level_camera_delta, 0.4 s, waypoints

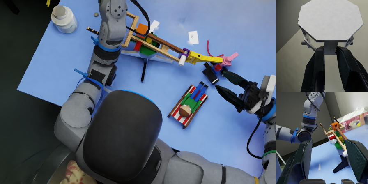R 211 752 196, -84 -14 53, 46 35 82, 45. L -41 564 480, 10 -58 81, 87 45 21, 16. Camera 1008, 0 98 22, 100 0 0

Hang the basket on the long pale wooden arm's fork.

R500505498498500501499 L578566418506547526484
